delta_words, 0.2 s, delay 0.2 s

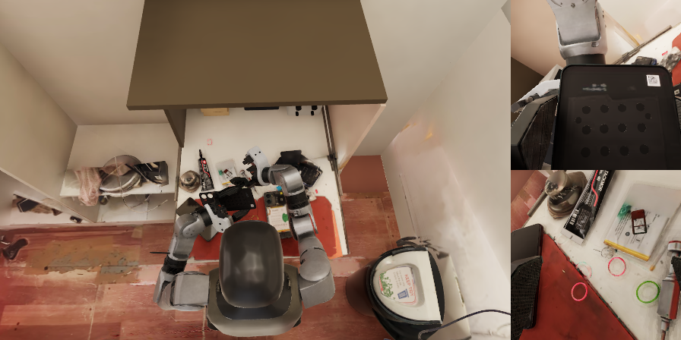R -39 892 400, -75 61 27, 60 45 66, 82. L -25 816 288, 86 11 49, 24 78 -58, 74. Camera 990, 1 90 43, 100 -1 0

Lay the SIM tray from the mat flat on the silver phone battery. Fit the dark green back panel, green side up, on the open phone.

R right 33 up 21 near 24 tipnear 13 ccw 1 tipleft 16 open 1 L right 35 down 2 near 11 tipaway 16 cw 11 tipleft 2 close 12
